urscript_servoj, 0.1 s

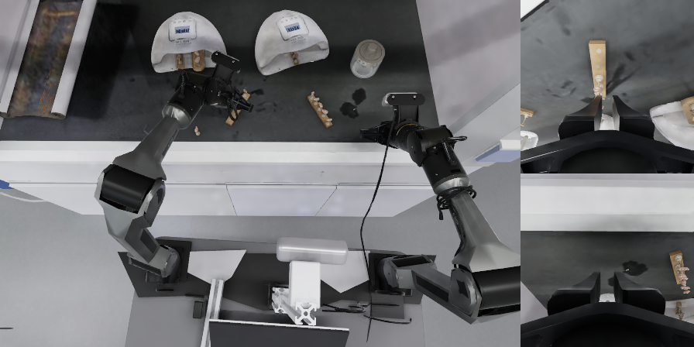R joints 11 77 -57 -4 44 10, 331 -249 97, 53 3 -85, -6 100 1, 14. L joints -17 104 -81 -6 44 10, 427 143 62, 43 -21 -88, 43 90 -1, 13. Camera -44 40 852, 31 2 -95, 5 -100 0
servoj([0.1947, 1.3448, -0.9864, -0.0779, 0.7626, 0.1707]) # right
rq_move(213) # right
servoj([-0.2991, 1.8074, -1.4064, -0.1049, 0.7687, 0.1828]) # left
rq_move(217) # left

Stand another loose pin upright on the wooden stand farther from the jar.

rq_move(212) # right
servoj([-0.1306, 1.7457, -1.3173, -0.1931, 0.7754, 0.3949]) # left
rq_move(193) # left
